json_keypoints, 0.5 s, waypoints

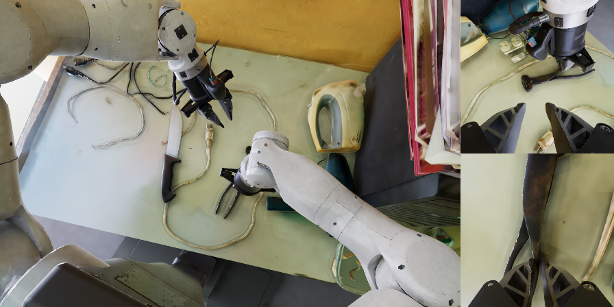R 288 -42 16, -17 14 -98, 15 -97 -17, 7. L 416 62 153, -22 -55 -81, -94 35 3, 25. Camera 174 -69 842, 24 11 -97, 42 -91 0
{"right": {"points": [307.7, -59.1, 133.1, 285.7, -28.9, 18.2, 289.9, -55.1, 13.7]}, "left": {"points": [442.9, 128.0, 249.4, 395.1, 70.1, 153.2, 437.0, 54.7, 152.1]}}

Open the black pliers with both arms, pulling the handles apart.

{"right": {"points": [307.6, -59.2, 133.1, 286.3, -32.3, 17.7, 289.3, -51.7, 14.3]}, "left": {"points": [350.5, 141.2, 217.2, 322.2, 70.5, 122.2, 362.4, 77.8, 113.9]}}
